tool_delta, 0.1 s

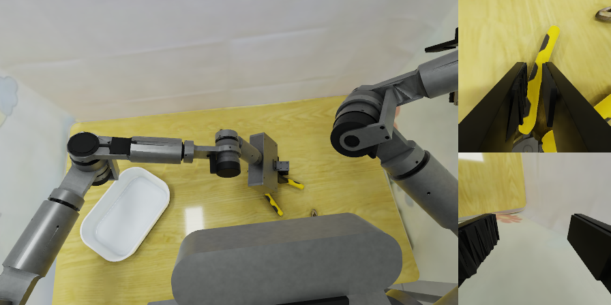R 426 467 375, -5 84 54, -6 -54 84, 72. L 159 794 243, 56 83 -4, -6 -1 -100, 15. Camera 824, 0 93 38, 100 0 0

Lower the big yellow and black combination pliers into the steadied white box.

R500500500500500500500 L497498503501500500485
